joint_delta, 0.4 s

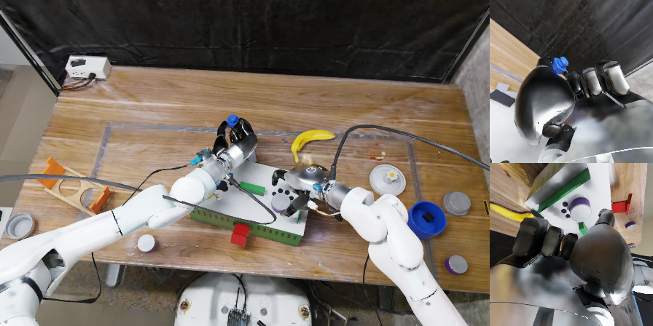R joints -55 -46 -9 -132 -29 -8 47, 453 -87 183, -8 33 -94, -97 -25 0, 72, tips -36 -121 242, -34 -206 242, -7 -144 142, 13 -146 137, 32 -150 128. L joints 9 49 76 -110 131 -9 -19, 667 55 204, 96 27 -7, 27 -96 2, 30, tips -33 150 231, -35 192 234, -12 153 144, 5 159 133, 24 162 123. Camera 111 -8 1038, 46 2 -89, 5 -100 0

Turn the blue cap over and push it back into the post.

R500500500500500500500502t500500500i500501500 L507494505515508512504470
